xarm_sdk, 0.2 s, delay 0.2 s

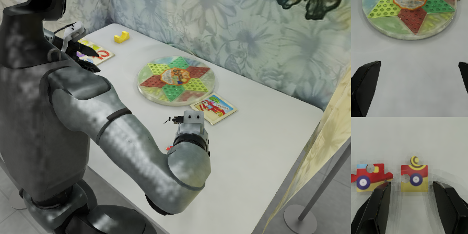R 221 -196 16, 45 33 -83, 58 -81 -1, 42. L 234 187 127, 65 -48 -58, -59 -81 1, 81. Camera -156 -451 579, 55 46 -70, 64 -77 0
right.set_servo_cartesian([221.4, -195.6, 15.9, -179.4, -34.0, 35.4])
right.set_gripper_position(437)
left.set_servo_cartesian([233.5, 186.8, 127.0, 178.8, -54.3, -35.1])
left.set_gripper_position(846)

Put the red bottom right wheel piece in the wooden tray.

right.set_servo_cartesian([223.5, -198.7, 11.2, -179.6, -33.7, 34.9])
right.set_gripper_position(443)
left.set_servo_cartesian([233.5, 186.9, 126.8, 178.8, -54.2, -35.0])
left.set_gripper_position(849)
